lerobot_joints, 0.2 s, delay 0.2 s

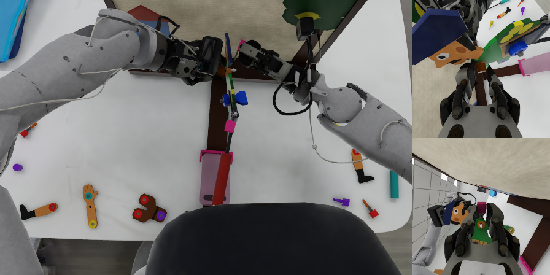R joints -22 -47 -4 -77 53 -33 9, 533 -49 272, 53 85 2, 25 -13 -96, 19. L joints -8 -62 29 -68 47 -39 26, 485 9 261, -1 -82 -57, -94 21 -28, 21. Camera 193 31 1072, 17 0 -99, 1 -100 0
{"right_j1.pos": -22.4, "right_j2.pos": -46.8, "right_j3.pos": -3.9, "right_j4.pos": -77.1, "right_j5.pos": 52.5, "right_j6.pos": -33.3, "right_j7.pos": 9.1, "right_grip.pos": 16, "left_j1.pos": -8.2, "left_j2.pos": -62.4, "left_j3.pos": 29.4, "left_j4.pos": -68.4, "left_j5.pos": 47.3, "left_j6.pos": -38.6, "left_j7.pos": 25.9, "left_grip.pos": 17}

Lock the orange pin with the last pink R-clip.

{"right_j1.pos": -22.4, "right_j2.pos": -46.8, "right_j3.pos": -3.9, "right_j4.pos": -77.1, "right_j5.pos": 52.5, "right_j6.pos": -33.3, "right_j7.pos": 9.0, "right_grip.pos": 0, "left_j1.pos": -8.7, "left_j2.pos": -56.9, "left_j3.pos": 28.7, "left_j4.pos": -79.9, "left_j5.pos": 37.6, "left_j6.pos": -28.8, "left_j7.pos": 12.8, "left_grip.pos": 0}
